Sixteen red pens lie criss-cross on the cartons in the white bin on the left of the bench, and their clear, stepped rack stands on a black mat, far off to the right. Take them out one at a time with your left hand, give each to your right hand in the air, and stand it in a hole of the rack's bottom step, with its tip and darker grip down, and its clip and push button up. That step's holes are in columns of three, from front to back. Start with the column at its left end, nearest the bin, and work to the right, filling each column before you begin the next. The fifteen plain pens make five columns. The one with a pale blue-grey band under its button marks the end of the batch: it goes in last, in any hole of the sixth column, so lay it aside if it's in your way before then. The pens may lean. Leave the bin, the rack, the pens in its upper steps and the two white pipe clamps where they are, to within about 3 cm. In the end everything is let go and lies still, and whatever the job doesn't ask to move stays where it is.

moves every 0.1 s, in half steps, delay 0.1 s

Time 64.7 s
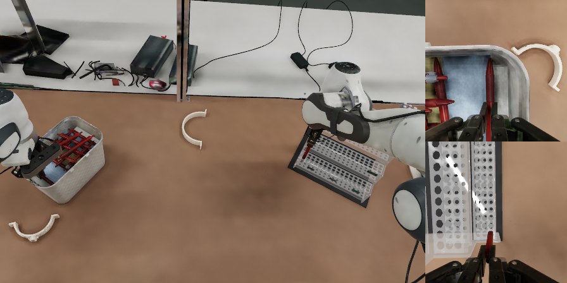C555 R610740417504600494450497414009e619625310 L382745381496600494445493417009e365612286

R499502495
R500496496
R500494496
R500492496
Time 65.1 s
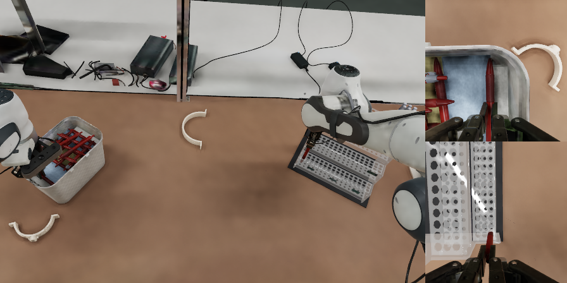C555 R610741417504600495450497414009e619625310 L382745381496600494445493417009e365612286

R500492496
R500492496
R500494496
R499498497
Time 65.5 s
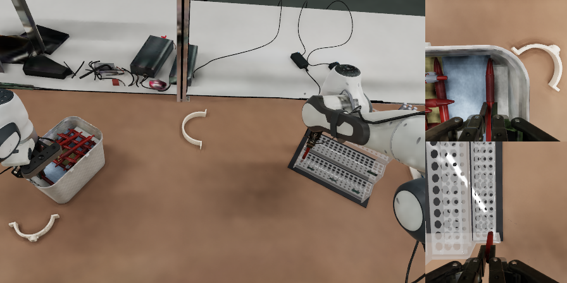C555 R610740417504600495450498414009e619625310 L382745381496600494445493417009e365612286

hold
hold
hold
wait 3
R497500501499500502535 L500470500
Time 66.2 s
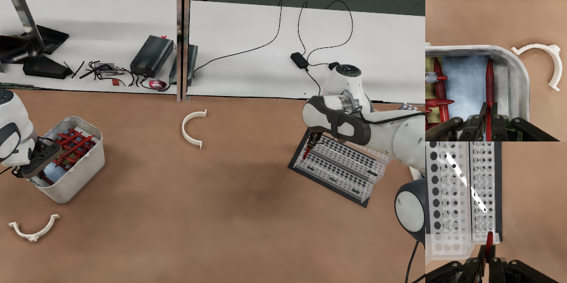C555 R611740417504600495450498414009e619624309 L382745381496600494445493417009e365612286

R497500501499500502535 L502440501
R497500501499500502535 L502422501
R497500501499500502523 L509398501
R499500502499500502510 L516386496501498498492
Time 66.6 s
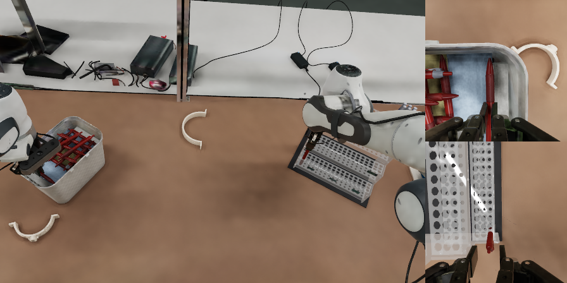C555 R610740417503600495449497414044e619624309 L382739382496600493445492417009e365611284

L524382491501496498492
R502488501 L546400490502482497492
R502474501 L566418488503466495492
R497456501 L573444488504454493492
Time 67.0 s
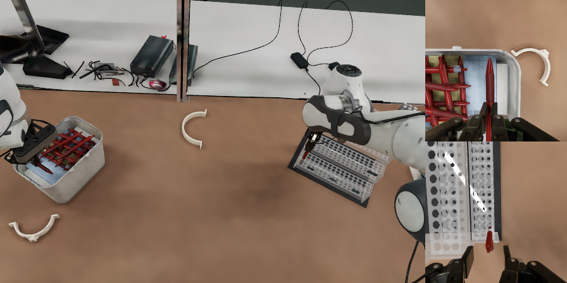C555 R610739417503600495449497414043e619624309 L386725383498600494451493413009e367609278

R492442498 L570462488502448492492
R482436491 L563472489501446494492
R471438487 L557474490500444493492
R457444481500496504500 L556474492500444493492
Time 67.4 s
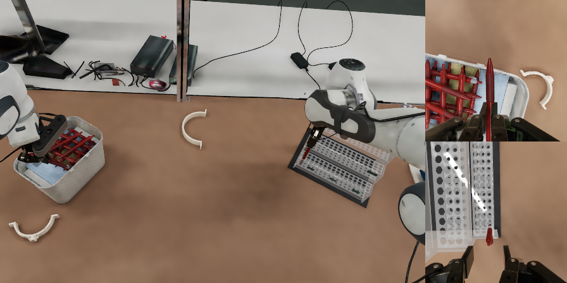C555 R609732416502600495449497414043e619622307 L395722382503600494475495403009e368609276

R450450479499496506500 L556474492500444493492
R449458476499494509500 L556474492498444492492
R448462474498492511500 L556476492498442492492
R448466471499490513500 L558476493498442492492
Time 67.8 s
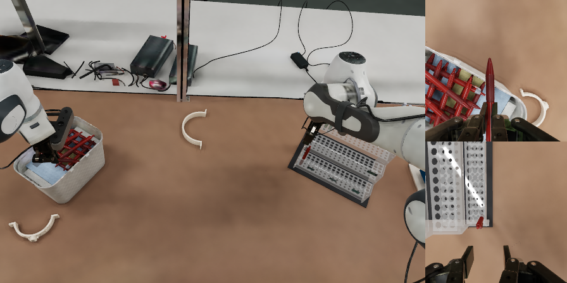C555 R601725414498600496451495413043e619620303 L403721381508599494503494400009e369609276

R450470467500488516500 L558478493498444492492
R449472465500486516500 L559478496498444492492
R450472463500486516500 L559480498498444492492
R448472462501486517500 L558480500498444492492
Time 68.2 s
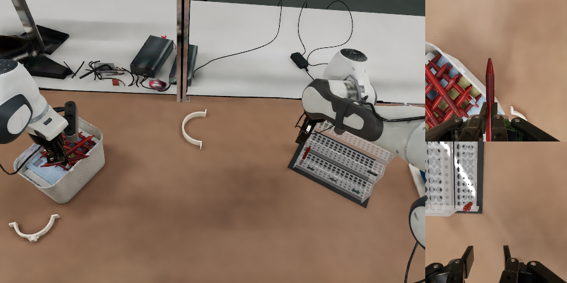C555 R593721411490599495456491410043e619618301 L410720380513599494530490405009e370609276

R448474462501486517500 L560482501496444491492
R450474463501486517500 L560484501496444491492
R452476464503488518500 L562484502495442490492
R452476464503488518500 L562486502495442490492
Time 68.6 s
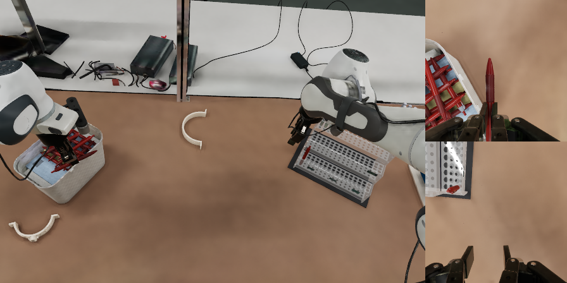C555 R584718407481598495463488408043e619616297 L417719380518598495555485418009e370609276

R452476467503488518500 L563486503493444489492
R452476467506488517500 L562488505493444489492
R451476468506488517500 L562490505493444489492
R453476469506488517500 L563490508490444489492
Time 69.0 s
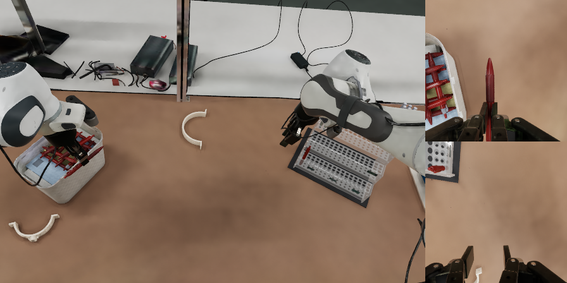C555 R576715404473596494468485406043e619615295 L424718379523597496573480434009e371609276

R452476471506488517500 L564492506490444489492
R454476472509488517500 L566492507488446488492
R454478472509490517500 L566492507488446488492
R454478472509490517500 L566490507487446487492
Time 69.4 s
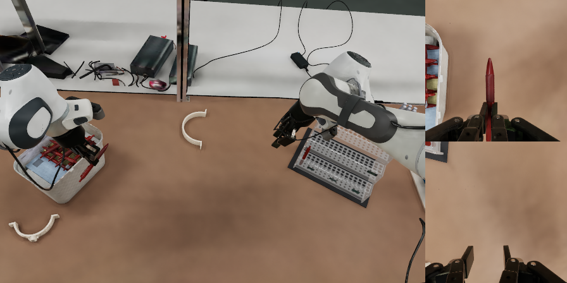C555 R568711400464593494475484404043e619613292 L431717379528596497587473458009e372609276

R453478469509490517500 L566490507487444487492
R452478471509490517500 L566490507484444488492
R454478472509490517500 L564490506484446488492
R454478472509490517500 L566490507484446488492
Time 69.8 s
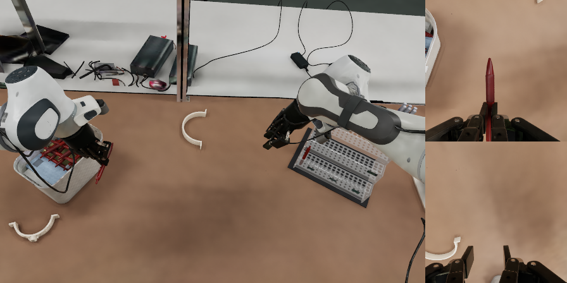C555 R559708396455589494481484403043e619612289 L439717379534594498593466485009e373610278

R454478472509490517500 L565490509484446488492
R454478472511490516500 L566490507482446487492
R452476471511490516500 L566490507482446487492
R452476471511492516500 L566490507482448487492
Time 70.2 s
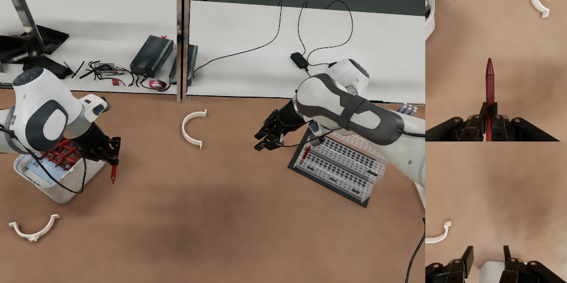C555 R550704392446584494489486402043e619611286 L448716379539592498591461517009e374610280

R452476471511492516500 L564488506480448486492
R452478471511492516500 L565488504479448488492
R452478471511492516500 L564488506478448487492
R449480472511492516500 L566488507478448487492
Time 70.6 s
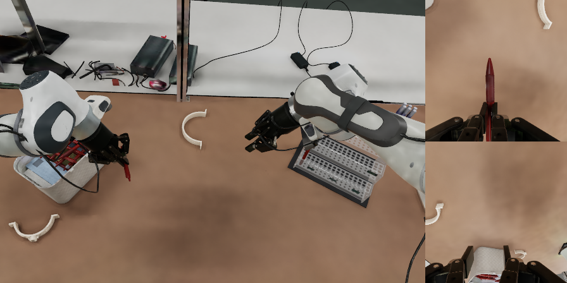C555 R543701389440580494494488401043e618611284 L454716378544590499583460540009e375611281

R449480472511492516500 L566490507478448487492
R448482474511492516500 L566490507478448487492
R448484474511494516500 L567490505476448486492
R448486474512494514500 L567488505476450486492
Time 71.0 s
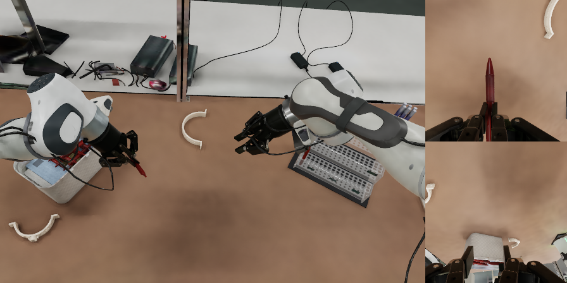C555 R533698385432573494500491400043e618610282 L463715378549587500565463567009e376612283

R448488474512494514500 L565488504475450487492
R447490475512494514500 L564488506473450486492
R447492475511494513500 L566488507473450486492
R446498477510496511500 L566488507472450485492
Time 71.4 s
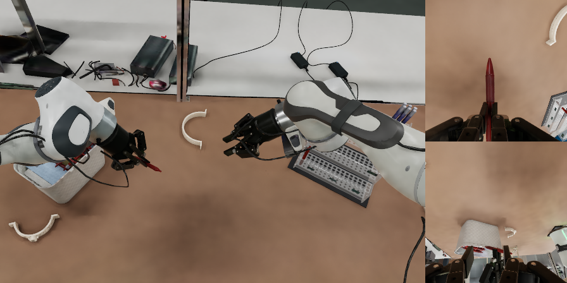C555 R524696382426567494504496400043e617610282 L471714378554584501545471585009e378613285

R444502480509498508500 L566488507472452485492
R447510484507500504500 L567488505472452485492
R447518487 L567488505472452485492
R452526494 L571486506471452487492
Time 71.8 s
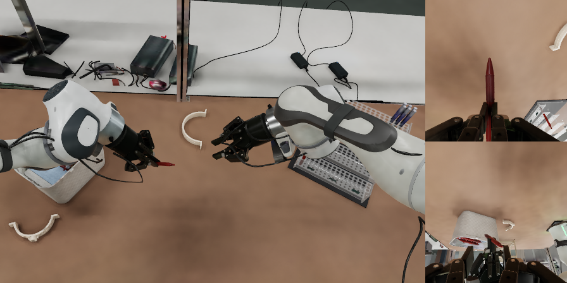C555 R516696378423564495505498400043e615610281 L478714378559581501522483596009e380614287

R455532501 L574486505469454486492
R468530506 L560486506478466489492
R475526511 L557488506485474491492
R480522514 L551488508491480492492
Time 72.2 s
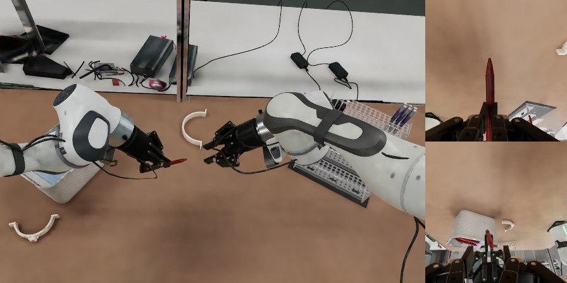C555 R512699376424565495505498400043e614610282 L486713378562579501505495600009e382616289

R480516514 L551488508492484493492
R480514514 L550488507494486494492
R477512514 L545488506494488494492
R477512514 L540488508496488495492
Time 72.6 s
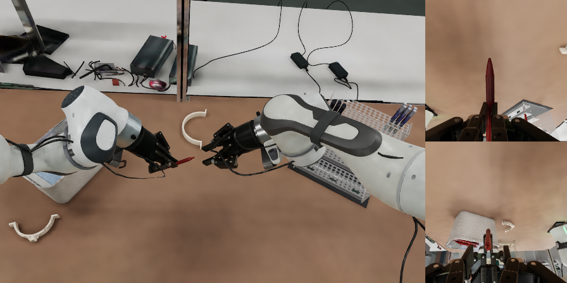C555 R511700376424565495505498400043e613611283 L491713377563578502499499600009e383617291

R479510515 L531490507498490496492
R476512516 L524490507499492497492
R474516517 L517490506499494497492
R472516516 L515490507
